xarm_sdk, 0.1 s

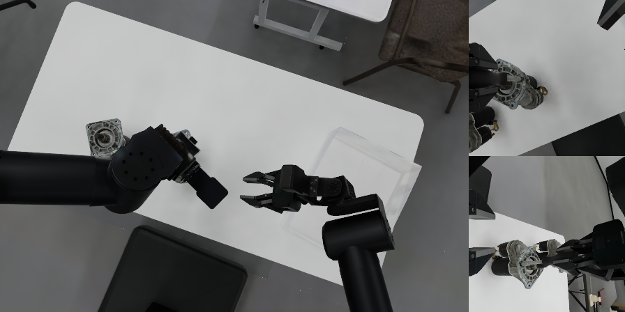R 452 -121 285, -26 82 -50, 96 21 -17, 35. L 469 46 299, 8 6 -100, -91 41 -5, 23. Camera 430 -98 1156, 9 4 -99, 36 -93 0
right.set_servo_cartesian([451.7, -121.2, 285.3, -161.5, -58.0, 86.2])
right.set_gripper_position(276)
left.set_servo_cartesian([469.1, 46.3, 299.4, -177.1, 4.8, -113.8])
left.set_gripper_position(183)

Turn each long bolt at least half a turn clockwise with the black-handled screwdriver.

right.set_servo_cartesian([451.6, -121.0, 285.1, -161.3, -57.9, 86.1])
right.set_gripper_position(279)
left.set_servo_cartesian([467.7, 50.6, 298.4, -176.4, 5.0, -122.8])
left.set_gripper_position(0)
